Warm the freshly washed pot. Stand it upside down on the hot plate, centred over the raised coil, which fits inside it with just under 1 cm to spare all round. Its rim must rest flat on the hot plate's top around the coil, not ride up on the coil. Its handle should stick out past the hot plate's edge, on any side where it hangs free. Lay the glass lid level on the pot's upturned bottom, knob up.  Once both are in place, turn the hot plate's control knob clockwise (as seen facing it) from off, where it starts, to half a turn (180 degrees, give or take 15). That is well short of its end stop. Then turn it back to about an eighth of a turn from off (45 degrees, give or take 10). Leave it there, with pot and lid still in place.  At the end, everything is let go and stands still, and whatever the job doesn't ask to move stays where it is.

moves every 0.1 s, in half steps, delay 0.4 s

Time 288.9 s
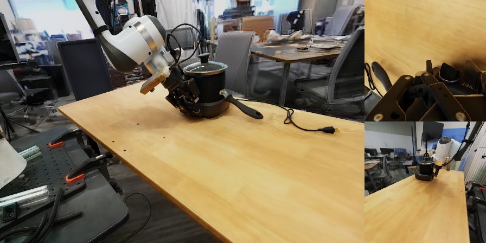C527 R506572412553583483431554549047e414430388

R500500500500500500473
R500500500500500500473
hold
R500500500503500503490
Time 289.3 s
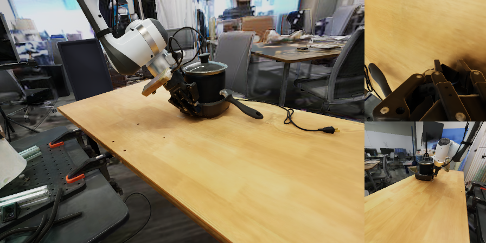C527 R507574413552583483431553550027e415431389

R500500500503500505490
R500500500506500509490
R498500501507500511490
R498500501510500516490
R498500501513500517490
R498500501516500523490
R498500501519498524490
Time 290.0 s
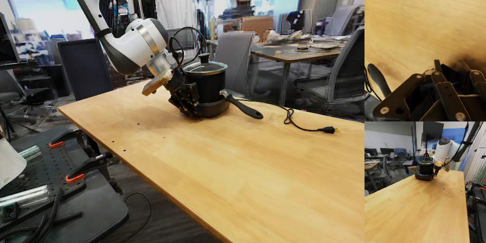C527 R507574413551584484431552550027e416431387

R498500501522498527490
R499500502522498529490
R498500501522498529490
R498500501522498529490
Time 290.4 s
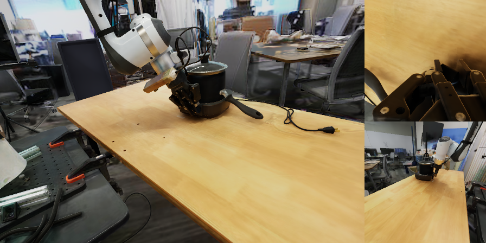C527 R506574413543589489427542554027e421429381

R498500501522498529490
R498500501521498532490
R498500501521498532490
R498498501521498532490
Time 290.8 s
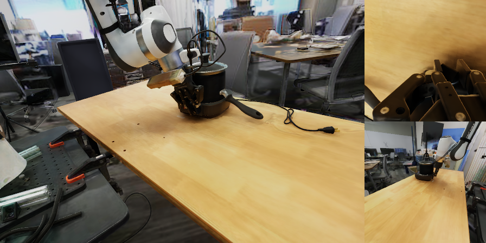C527 R506574413529596500422524558027e430427369

R498498501518498530490
R498498501516496529490
R498498501515496525490
R498498501512496524490
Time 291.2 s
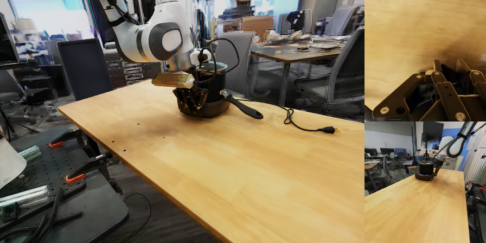C527 R505574414514598513420504560027e438428354

R500500500509496518490
R499500498509496516490
R499500498506496513490
R499500498505496511490
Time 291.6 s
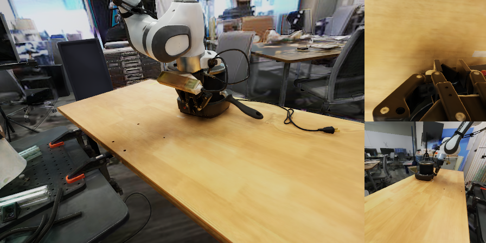C527 R505574414500597523421486559027e444432343

R501500498502496508490
R501500498502496506490
hold
hold
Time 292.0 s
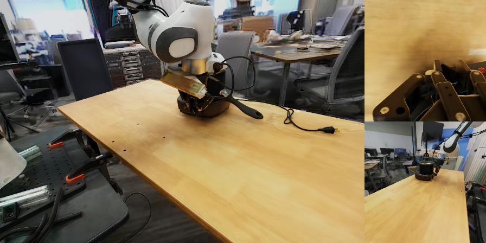C527 R505574414493596528422477558027e447434337

R501500498498496501527
R501500498498496501527
R502488493494496493527
R494480487491496490519
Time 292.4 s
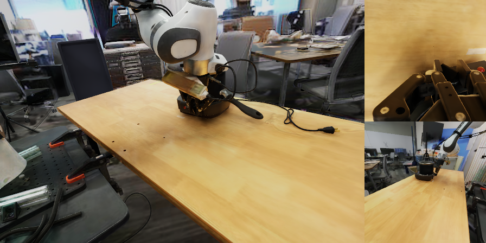C527 R505574414490595530423474558027e448435336

R484470488482496478509
R479460485473496468500
R472458487462500452500
R464456491458502443500
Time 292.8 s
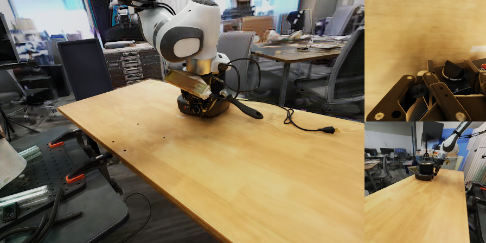C527 R507574414491595530422474558050e447435336

R459462494460502444500
R457462495472504456500
R459468494474504455500
R461480492474504455500
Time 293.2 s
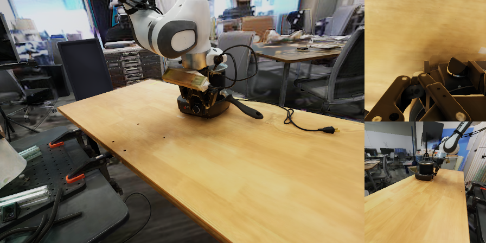C527 R509572413504598518418493557055e443431345

R463486491477504461500
R458492499473502453500
R462498496465502445500
R465504495456504435500
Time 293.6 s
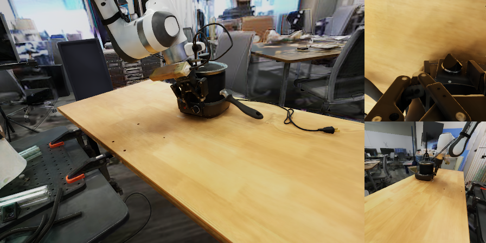C527 R507569413529596498420525555055e430425364

R471510499455504433500
R478514504457502433500
R487516499464500441500
R495516495470498448500
